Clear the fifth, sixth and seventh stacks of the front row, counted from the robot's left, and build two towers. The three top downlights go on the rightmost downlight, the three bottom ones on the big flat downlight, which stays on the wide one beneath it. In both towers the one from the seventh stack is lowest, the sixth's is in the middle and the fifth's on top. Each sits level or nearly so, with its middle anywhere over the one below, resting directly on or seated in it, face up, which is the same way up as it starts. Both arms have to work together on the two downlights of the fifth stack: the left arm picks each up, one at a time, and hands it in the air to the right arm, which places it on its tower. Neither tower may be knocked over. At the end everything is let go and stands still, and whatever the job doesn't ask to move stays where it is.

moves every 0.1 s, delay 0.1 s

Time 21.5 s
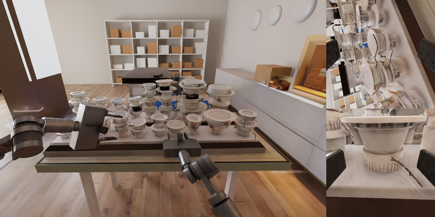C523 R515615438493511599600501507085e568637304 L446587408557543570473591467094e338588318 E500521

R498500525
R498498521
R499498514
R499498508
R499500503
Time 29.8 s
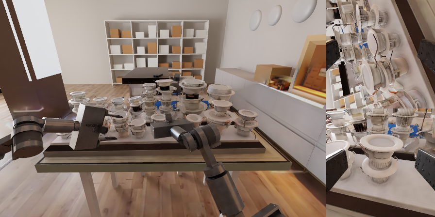C523 R497589428476526594597500525080e558622313 L446587408557543570473591467094e338588318 E500521

hold
hold
R499504503501500501500
R498508505502500501500
R497516511506500501500
R495523517509501502500
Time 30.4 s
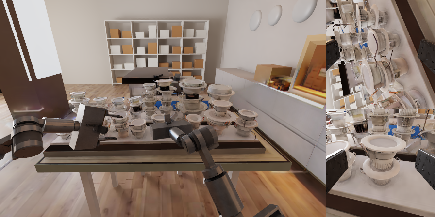C523 R496591430476522594597501525080e558623312 L446587408557543570473591467094e338588318 E500521

R494526523508501502500e512510498
R493522526507500502500e510502504
R494514528505500500500
R493506529
R495500526
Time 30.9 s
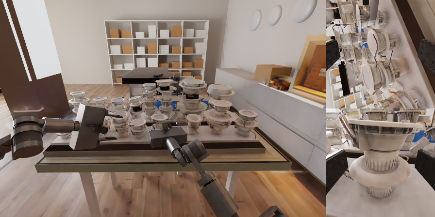C523 R493603443476510597597500524080e562625312 L446587408557543570473591467094e338588318 E500521

R494498520
R496499513
R498498507
R499500503
hold
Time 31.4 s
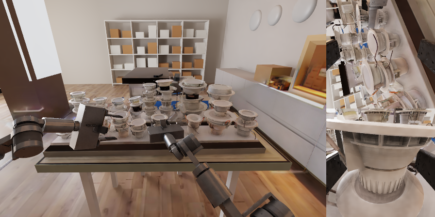C523 R491602451476510597597500524080e559618317 L446587408557543570473591467094e338588318 E500521

hold
hold
hold
R500500500500500500460
R500500500500500500460
R501500500500500500460
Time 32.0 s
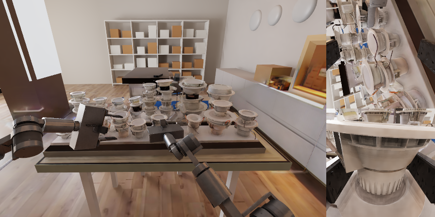C523 R491602451476510597597500524059e559618317 L446587408557543570473591467094e338588318 E500521

R500500500500500500460
R500500500500500500460
R500500500500500500460
R500497500
R500494500
R505486499
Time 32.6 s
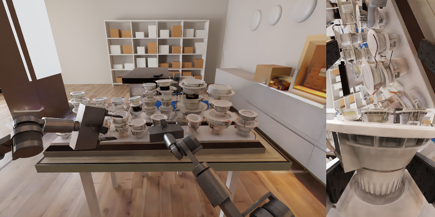C523 R491602451477510597597500524058e560618317 L446587408557543570473591467094e338588318 E500521

R510480497
R520471495
R529468493
R539467492
R547467492
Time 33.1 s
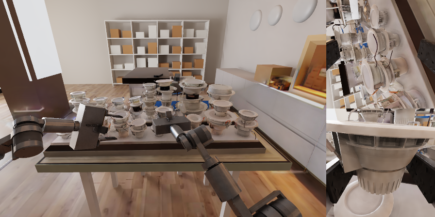C523 R500588448476510597597500524058e566618319 L446587408557543570473591467094e338588318 E500521

R552471494
R555471495e526504503
R558470495e524503502
R557471494
R560473495
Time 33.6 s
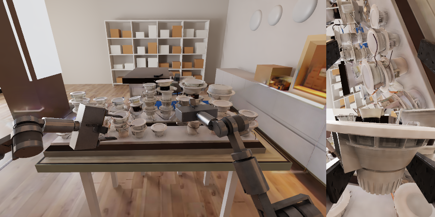C523 R528572445476510597597500524058e581619323 L446587408557543570473591467094e338588318 E500521

R561475496501501500490
R562483498501504500490e520501500
R562490499500505500490e513504497
R564497500499506501490
R566500501500507501490
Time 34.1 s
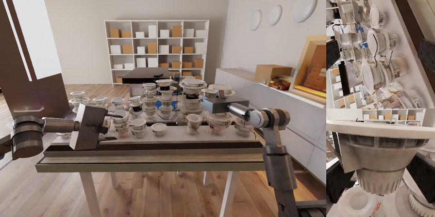C523 R560562443481509598598500519058e595619324 L446587408557543570473591467094e338588318 E500521

R565501501500508500490
R567502501500508500490e521505495
R565503501500507500490e519505494
R563505501500507500490
R552510502500506500490
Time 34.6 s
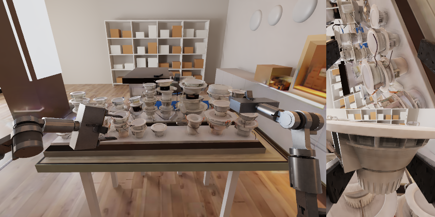C523 R595563444494510599600501506058e608621322 L446587408557543570473591467094e338588318 E500521

R544517504500504500490
R532522505
R523524505
R513518503e501509492
R508512502e496506496
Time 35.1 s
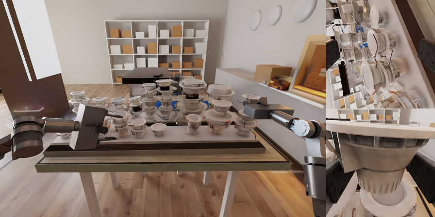C523 R613573446499509600600500501058e617626317 L446587408557543570473591467094e338588318 E500521

R503506501
hold
hold
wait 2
R500501503
R500503505
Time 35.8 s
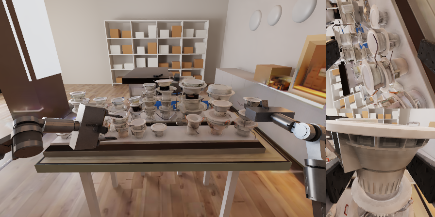C523 R615575446499509600600500501058e616627316 L446587408557543570473591467094e338588318 E500521

R499506508
R500510510
R499512509
R499513507
R499511503
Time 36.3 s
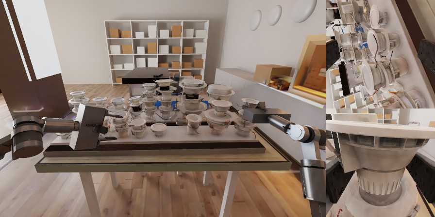C523 R615579451500509600600501500058e615628315 L446587408557543570473591467094e338588318 E500521

R500508501e494505497
R500506500500501500523e493503498
R499503500500501500523
R499501500500500500515
hold
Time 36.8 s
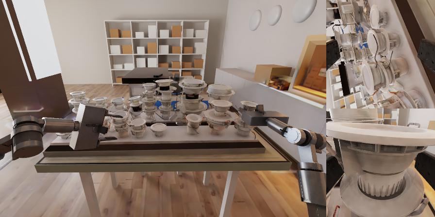C523 R615583451500509600600501500080e614630314 L446587408557543570473591467094e338588318 E500521

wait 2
R500501495
R500500490
R500499479
R500499469
R498501459
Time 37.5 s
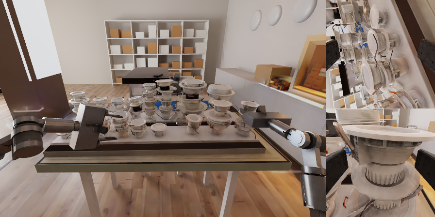C523 R614582445500509600600501500080e614633311 L446587408557543570473591467094e338588318 E500521

R495500453
R484503458499499500500
R474506465
R457509479498497500500
R445511490498495500500
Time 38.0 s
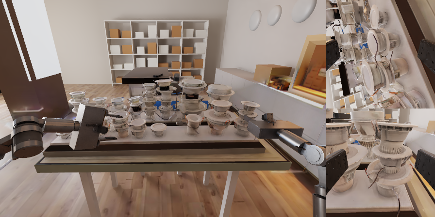C523 R606583424499509600600501501080e611641302 L446587408557543570473591467094e338588318 E500521

R439512495498495500500
R434513498497495500500
R434512499497495500500
R434512499498495500500
R435513499498495500500
